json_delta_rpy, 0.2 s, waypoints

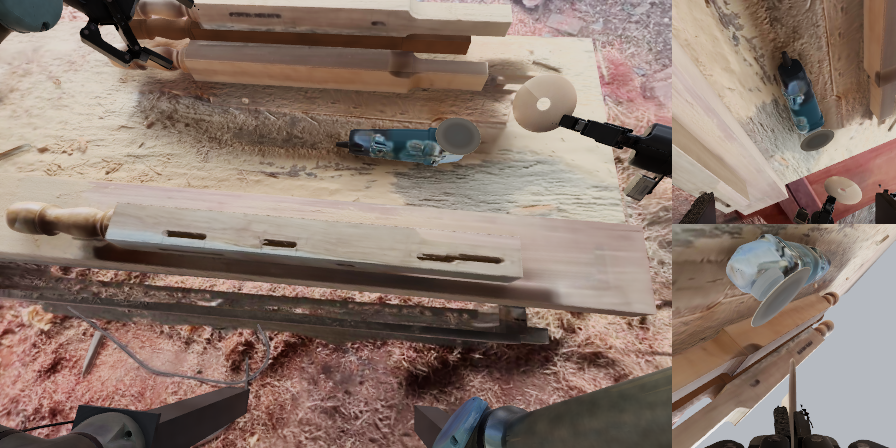R 651 -439 178, 47 86 -19, -55 45 70, 5. L 628 198 368, -1 -75 -66, 93 -26 27, 88. Camera 224 -72 750, 33 7 -94, 8 -100 -4

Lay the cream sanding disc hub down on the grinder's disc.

{"right": {"position": {"x": 2.7, "y": 41.6, "z": -1.8}, "rotation": {"roll": 9.6, "pitch": 22.9, "yaw": -2.0}, "grip": 0.00}, "left": {"position": {"x": 0.1, "y": -0.1, "z": -0.2}, "rotation": {"roll": 0.1, "pitch": 0.0, "yaw": 0.0}}}
